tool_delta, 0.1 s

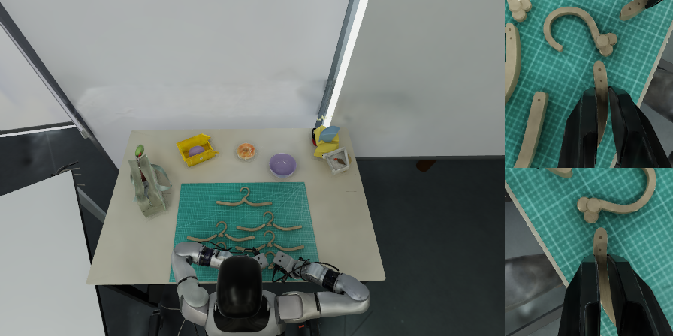R 121 1142 272, -41 88 23, 50 1 87, 9. L 27 1142 272, 54 81 24, 40 0 -92, 9. Camera 1179, 0 84 55, 100 0 0

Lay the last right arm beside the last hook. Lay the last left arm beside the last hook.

R495502511499498502491 L494500515501499499491
